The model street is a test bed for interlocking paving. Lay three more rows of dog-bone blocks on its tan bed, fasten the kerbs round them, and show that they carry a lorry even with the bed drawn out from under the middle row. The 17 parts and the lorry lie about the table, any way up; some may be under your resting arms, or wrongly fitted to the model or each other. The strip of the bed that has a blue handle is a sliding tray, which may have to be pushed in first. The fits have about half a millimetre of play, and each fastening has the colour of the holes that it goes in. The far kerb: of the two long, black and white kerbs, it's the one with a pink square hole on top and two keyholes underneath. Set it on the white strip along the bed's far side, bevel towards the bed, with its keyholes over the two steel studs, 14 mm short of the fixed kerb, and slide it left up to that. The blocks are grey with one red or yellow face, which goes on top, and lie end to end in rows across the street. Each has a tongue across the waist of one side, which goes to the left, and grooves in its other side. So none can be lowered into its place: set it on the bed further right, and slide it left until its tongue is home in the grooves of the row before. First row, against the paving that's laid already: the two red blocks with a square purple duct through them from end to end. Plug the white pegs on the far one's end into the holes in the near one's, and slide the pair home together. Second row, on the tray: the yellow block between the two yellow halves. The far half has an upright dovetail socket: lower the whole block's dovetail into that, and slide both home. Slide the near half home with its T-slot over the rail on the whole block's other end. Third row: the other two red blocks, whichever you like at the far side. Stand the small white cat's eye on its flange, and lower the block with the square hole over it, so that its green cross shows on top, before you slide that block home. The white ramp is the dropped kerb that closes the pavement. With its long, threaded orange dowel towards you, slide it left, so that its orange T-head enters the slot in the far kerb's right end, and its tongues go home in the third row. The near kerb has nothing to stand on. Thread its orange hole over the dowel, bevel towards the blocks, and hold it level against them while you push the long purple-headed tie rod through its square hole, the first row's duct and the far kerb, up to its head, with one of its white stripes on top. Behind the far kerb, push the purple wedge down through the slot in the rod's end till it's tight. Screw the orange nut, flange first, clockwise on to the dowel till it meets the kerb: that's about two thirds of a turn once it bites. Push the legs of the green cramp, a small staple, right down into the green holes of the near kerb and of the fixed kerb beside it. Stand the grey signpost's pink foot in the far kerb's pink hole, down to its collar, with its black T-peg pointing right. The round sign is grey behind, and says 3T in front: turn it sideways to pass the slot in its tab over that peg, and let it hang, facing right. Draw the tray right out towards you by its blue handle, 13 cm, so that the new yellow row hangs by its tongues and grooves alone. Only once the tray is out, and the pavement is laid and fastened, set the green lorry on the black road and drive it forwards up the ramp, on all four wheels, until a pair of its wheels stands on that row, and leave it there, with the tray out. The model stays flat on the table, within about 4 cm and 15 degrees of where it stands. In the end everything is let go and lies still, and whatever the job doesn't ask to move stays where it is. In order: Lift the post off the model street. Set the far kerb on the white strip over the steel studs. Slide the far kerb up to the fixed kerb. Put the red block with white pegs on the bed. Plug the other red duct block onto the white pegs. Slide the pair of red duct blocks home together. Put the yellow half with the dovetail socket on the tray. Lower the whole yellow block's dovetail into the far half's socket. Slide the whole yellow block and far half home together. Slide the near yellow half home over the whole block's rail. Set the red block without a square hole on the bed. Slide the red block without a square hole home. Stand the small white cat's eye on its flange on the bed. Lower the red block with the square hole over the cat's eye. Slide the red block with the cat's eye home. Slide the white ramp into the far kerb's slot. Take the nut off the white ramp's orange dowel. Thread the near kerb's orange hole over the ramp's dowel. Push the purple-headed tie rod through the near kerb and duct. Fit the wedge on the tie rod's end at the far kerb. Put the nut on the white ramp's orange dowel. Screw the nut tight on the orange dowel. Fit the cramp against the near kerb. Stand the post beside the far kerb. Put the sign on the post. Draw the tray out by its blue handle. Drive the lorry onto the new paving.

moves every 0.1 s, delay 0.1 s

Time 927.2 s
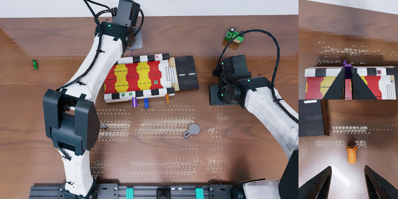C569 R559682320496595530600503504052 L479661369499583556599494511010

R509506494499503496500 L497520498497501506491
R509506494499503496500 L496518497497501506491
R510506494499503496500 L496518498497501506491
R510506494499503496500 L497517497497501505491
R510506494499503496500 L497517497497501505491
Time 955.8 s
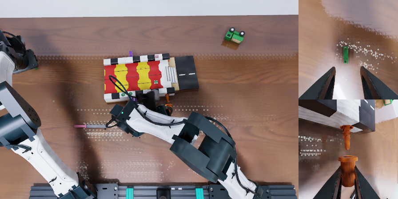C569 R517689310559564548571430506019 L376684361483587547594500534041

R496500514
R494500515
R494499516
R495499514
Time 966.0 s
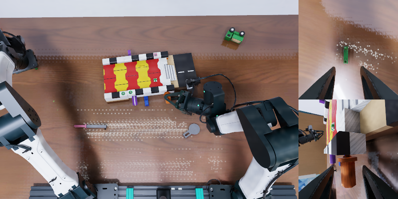C569 R513689321416538539542591503046 L376684361483587547594500534041

R497501494500497493500
R495504494500496485500
R494496500506496479500
R493491503511495477500
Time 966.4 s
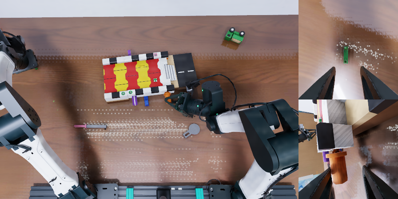C569 R514692319419548535550587496046 L376684361483587547594500534041

R495491505512495476500
R497492506512496475500
R498491507512496475500
R499490508512497474500
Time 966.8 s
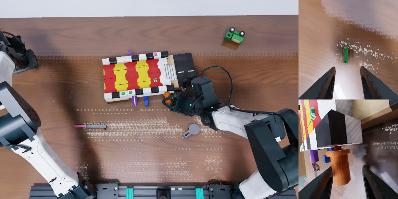C569 R513693318433567533570571500046 L376684361483587547594500534041

R500490509512498474500
R500489509512498474500
R501488509511498475500
R501487509511498475500
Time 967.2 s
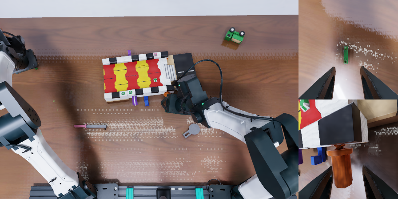C569 R513695318453581534587549504046 L376684361483587547594500534041

R500486510510498475500
R499487509510498475500
R500491509509498475500
R502497506507498474500
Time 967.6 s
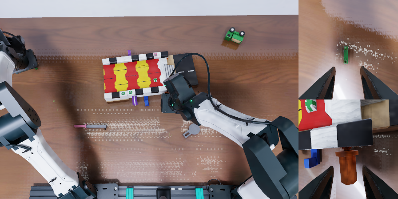C569 R514692319475589539597524507046 L376684361483587547594500534041

R503499504506499473500
R502497505506499473500
R501495506507499474500
R501495506507499474500
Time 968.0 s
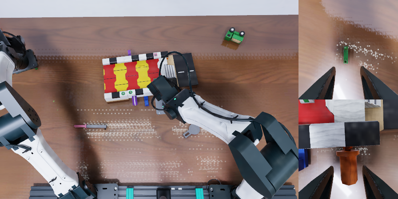C569 R515693319500591541600496509046 L376684361483587547594500534041

R502495505507499474500
R501494505507500474500
R501494505507500474500
R500493505507501475500
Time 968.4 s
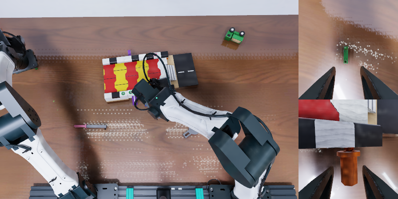C569 R516693319525587543594468511046 L376684361483587547594500534041

R500493505508501475500
R500493505508500476500
R499493505508500484500
R498494504507500492500
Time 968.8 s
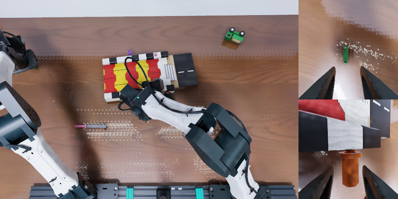C569 R517693320547576545582444510046 L376684361483587547594500534041

R497493503505500496500
R497494501503500498500
R496496500
R496498499
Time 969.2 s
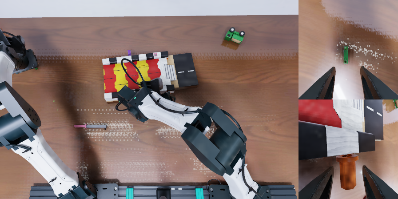C569 R518691321550572548580441507046 L376684361483587547594500534041

R496498499
R496498499
R497498499
R496498498
R497499498
R497498498
R497498499
R497499498
R497499498
R496498497500498498500
R495498496
R495498496499498498495
R495498496499498498495
R495498497500498499495
R495498497500498499495
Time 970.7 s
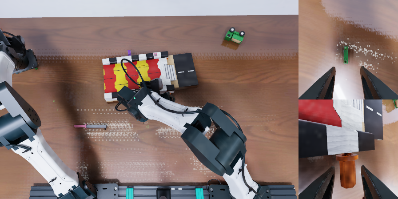C569 R517691321550572548580440507041 L376684361483587547594500534041

R495498497500498499495
R496498497500498498495
R496498497500498498495
R495498497500498499495
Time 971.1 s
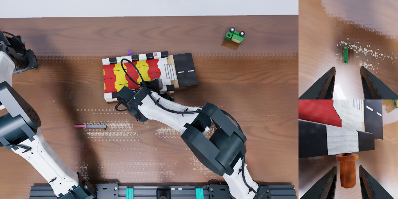C569 R517691321550572548580440507034 L376684361483587547594500534041

R495498497500498499495
R496498497500498499495
R496498497500498498495
R496498497500498498495
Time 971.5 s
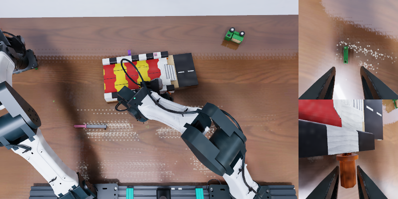C569 R517691321550572548580440507027 L376684361483587547594500534041

R496498497500498499495
R495498497500498499495
R496498497500498498495
R496498497500498498495
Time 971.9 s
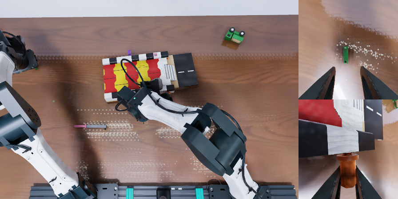C569 R517691321550572548580440507021 L376684361483587547594500534041

R496498497500498499495
R496498498500498499495
R496498497499499505514
R496498497498499512495
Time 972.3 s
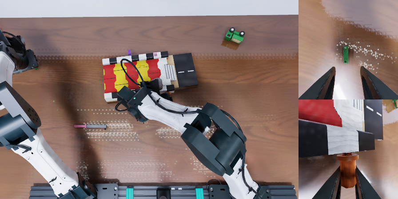C569 R517691321549572548580441507023 L376684361483587547594500534041

R498498494497499518495
R497497491494498521495
R495498490493497522495
R495498489492496522495
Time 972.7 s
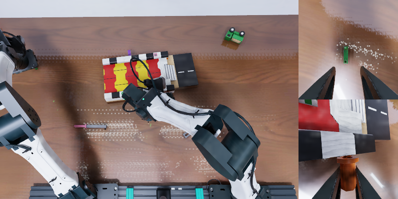C569 R517692322537579550589455505021 L376684361483587547594500534041

R495498488492496523495
R495498488492496523514
R495498488493496523495
R495497489493496522495
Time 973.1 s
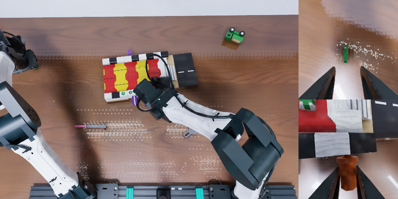C569 R516692321517586548597478506025 L376684361483587547594500534041

R494497489493496522495
R494496489494496523495
R495496490494495523495
R495496489494495523495
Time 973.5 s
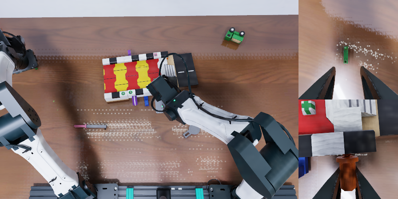C569 R515692321495589545600502506020 L376684361483587547594500534041

R495496489494495523514
R495495489494495523495
R494495489494495523495
R492494488494495523495
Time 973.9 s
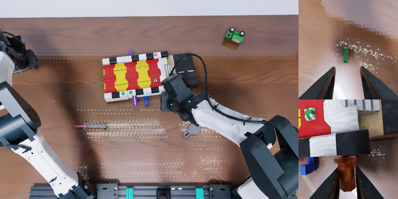C569 R514692321474586543596525507022 L376684361483587547594500534041

R495495488494496523495
R495495488495496523495
R495495488494497524495
R496495488494497524514
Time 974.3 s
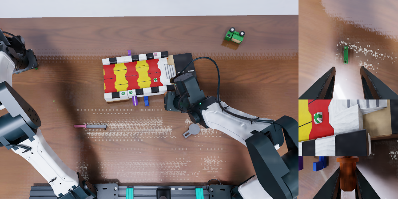C569 R513692322454579542588547509020 L376684361483587547594500534041

R496495487493497524495
R495495487493496524495
R493497484492495524495
R495500485491495524495
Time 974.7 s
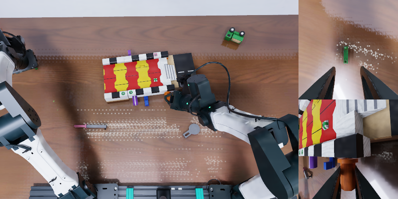C569 R513690322438566542575566508020 L376684361483587547594500534041

R494501485491495524495
R493500485491495524495
R494500484490494524514
R494500484490494524495
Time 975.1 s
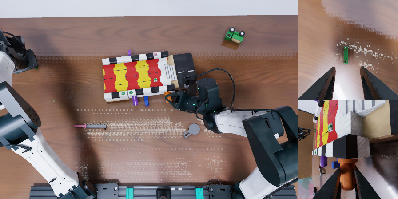C569 R513689323424549542557582508022 L376684361483587547594500534041

R494501483490494517495
R494505481489494510495
R494501483492494506495
R494502483494493504495
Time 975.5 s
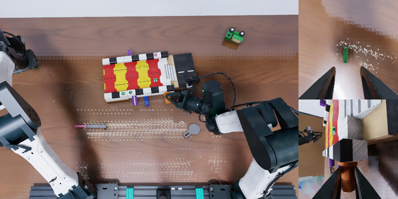C569 R513689323418539541545589505020 L376684361483587547594500534041

R494502483495493504495
R494502483495493504514
R494502483495493503495
R494502484496493503495
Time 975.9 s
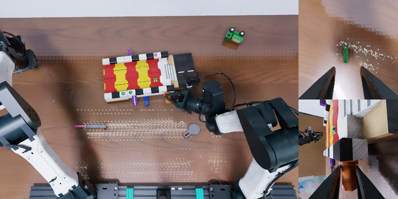C569 R513689323417538540543590504024 L376684361483587547594500534041

R496503486496494502495
R496502487497494502495
R495502486497494502495
R495502486497494502495
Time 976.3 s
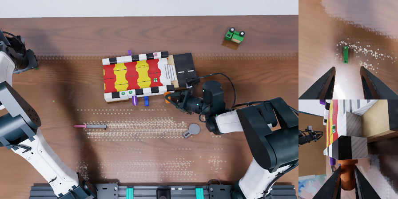C569 R512689322416538539543590504020 L376684361483587547594500534041

R495502486497494502514
R495502487497494502495
R496502487497495502495
R497503489497496502495
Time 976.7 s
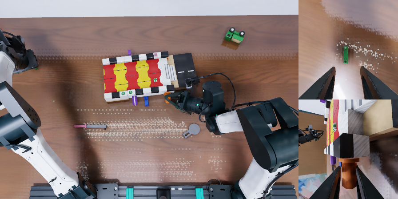C569 R512689322416538538542590504022 L376684361483587547594500534041

R497502490498496502495
R497502490498496502495
R497502490497496501495
R497502490497496501514
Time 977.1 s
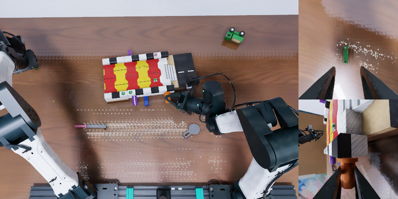C569 R512689322416538538542591504020 L376684361483587547594500534041

R497502490498496501495
R497501491498496502495
R498501492498497501495
R497501492498497501495
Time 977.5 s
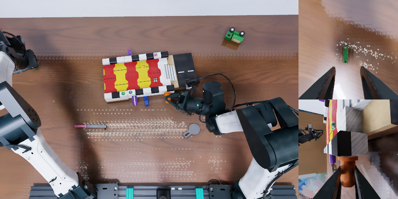C569 R512689321415538538542591503020 L376684361483587547594500534041

R497501492498497501495
R498501492498497501495
R498501492498497501514
R498501492498497501495
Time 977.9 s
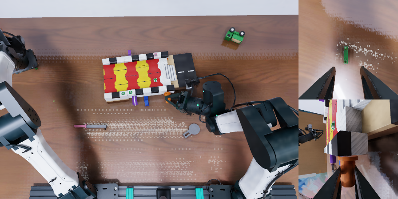C569 R512689321415538537542591503022 L376684361483587547594500534041

R497501492498497501495
R498501492498497501495
R498501493499497501495
R498501493499497501495
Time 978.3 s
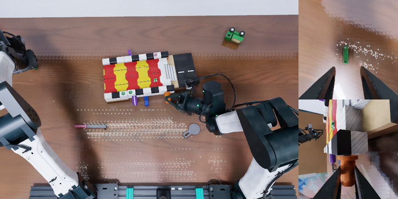C569 R512689321415538537542591503020 L376684361483587547594500534041

R498501493499497501495
R498501493499497501514
R498501493499497501495
R498501495499498501495
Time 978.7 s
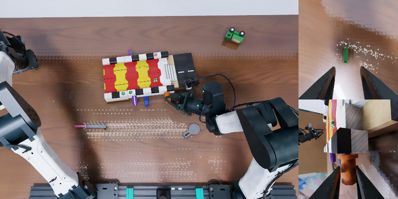C569 R512689320415538536541591503024 L376684361483587547594500534041

R499500498500499500495
R499500499500499500495
R499500499500499500495
R499500499500499500495
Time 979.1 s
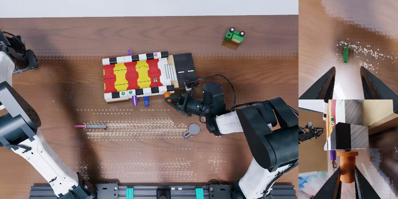C569 R512689319414538535541591503020 L376684361483587547594500534041

R499500499500499500527
R499500499500500500527
R500500500500500500515
hold
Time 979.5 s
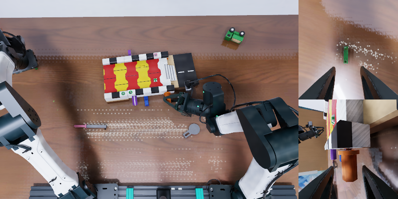C569 R512689319414537534540591503045 L376684361483587547594500534041

R499502502501500492500
R499503504503500484500
R498494511509500478500
R498490515514500475500
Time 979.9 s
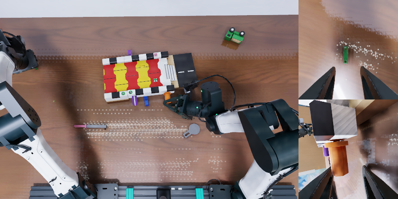C569 R512693316416547528548588496045 L376684361483587547594500534041

R500491518516501474500
R502490520517502473500
R504490521516502473500
R505490522516503472500
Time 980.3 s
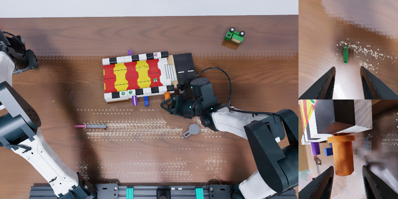C569 R511693314429565527568573502045 L376684361483587547594500534041

R505489522516503472500
R506489522515503472500
R508488523515504471500
R509487523515504471500
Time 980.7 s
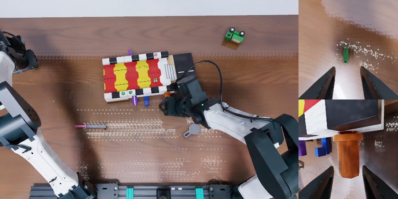C569 R511695314448581528585552507045 L376684361483587547594500534041

R508486523515503472500
R506486523515502473500
R506488521514502473500
R507492518513503472500
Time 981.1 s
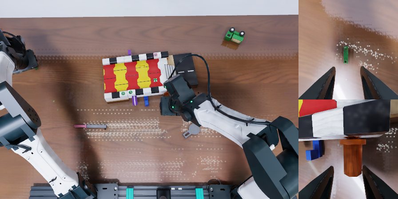C569 R512693316470590533596528511045 L376684361483587547594500534041

R507492518512503471500
R507490519512503472500
R506489519513503472500
R506488519514502472500
